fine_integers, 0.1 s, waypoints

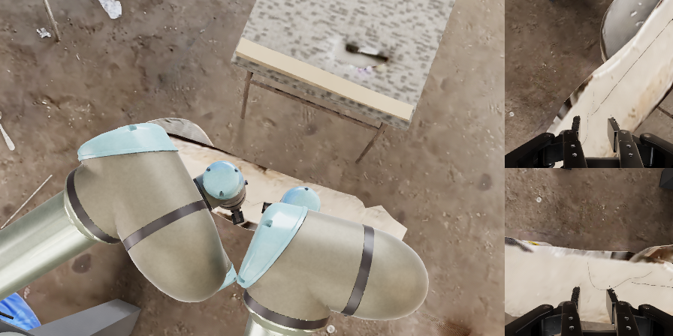R 478 -89 554, -1 3 -100, -16 99 3, 33. L 464 50 554, -2 -5 -100, 78 62 -4, 35. Camera 362 -41 1922, 14 6 -99, 37 -93 0
47764,-8929,55433,2549,-31215,-437,3321,46426,5023,55351,13558,28261,-757,3513

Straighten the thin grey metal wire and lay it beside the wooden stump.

47588,-8983,52392,3027,-31164,-464,2954,46294,5160,52371,13716,28205,-769,2966
